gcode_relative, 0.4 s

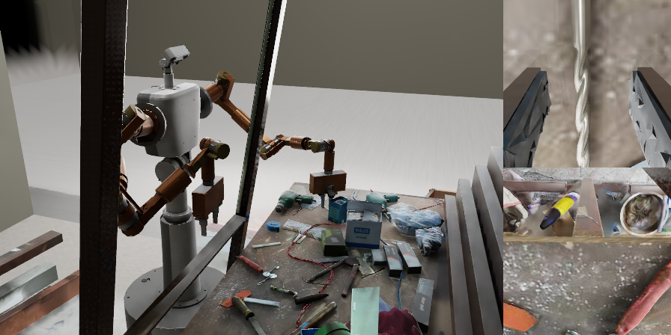R 342 -454 174, 0 0 -100, -2 100 0, 84. L 618 173 23, 0 0 -100, -80 -60 0, 25. Camera 934 -1678 875, -32 88 -34, 94 34 0

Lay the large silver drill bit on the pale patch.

T2 G91 G1 X-1.6 Y-3.4 Z-3.1 A0.0 B0.1 C0.0 S24.3
